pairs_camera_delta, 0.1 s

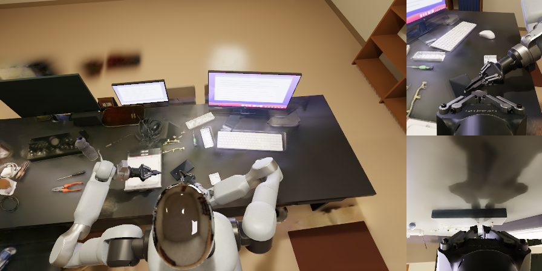R -139 225 1342, -51 -36 78, -81 50 -30, 9. L -238 208 1214, 81 10 57, 27 81 -53, 0. Camera 1278, -2 -54 -84

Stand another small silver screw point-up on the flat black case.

R: position x=+8 y=-11 z=-18 rotation rx=-4.6 ry=+3.0 rz=-0.6 grip=-1 | L: position x=+0 y=+0 z=+0 rotation rx=+0.1 ry=+0.0 rz=+0.1 grip=+1
